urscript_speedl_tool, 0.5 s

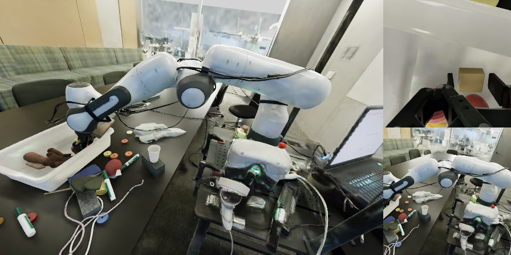R -459 536 543, -18 98 2, 0 2 -100, 46. Camera 563, 8 52 85, 99 -15 0

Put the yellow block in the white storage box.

speedl(in_tool([-0.001, 0.000, -0.002, 0.00, 0.00, 0.00]), a=5)
rq_move(115)
